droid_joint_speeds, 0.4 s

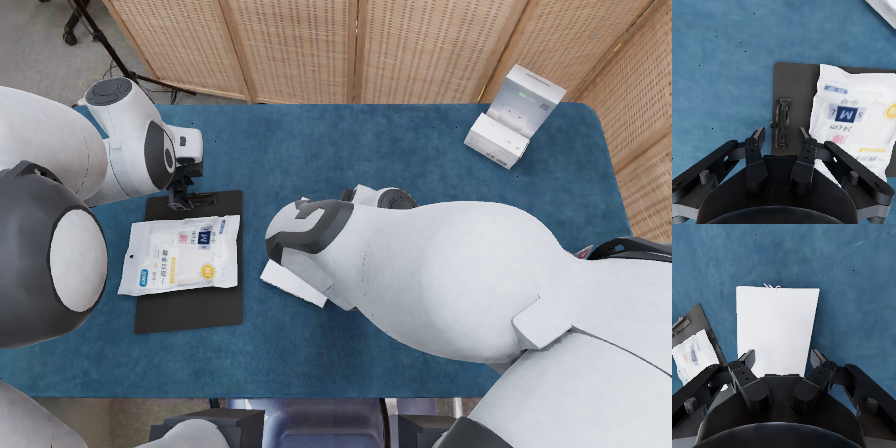R joints 33 14 5 -145 69 171 -59, 403 9 52, 13 31 -94, -27 -91 -33, 85. L joints -2 24 11 -128 -9 150 51, 533 337 46, -2 -1 -100, -99 -17 2, 53. Camera 146 -12 837, 38 1 -93, 3 -100 0

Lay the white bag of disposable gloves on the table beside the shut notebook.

[0.04, -0.04, -0.11, 0.08, -0.96, -0.30, -0.33, 0.00, 0.10, -0.03, 0.08, 0.08, -0.36, -0.38, -0.46, 0.01]
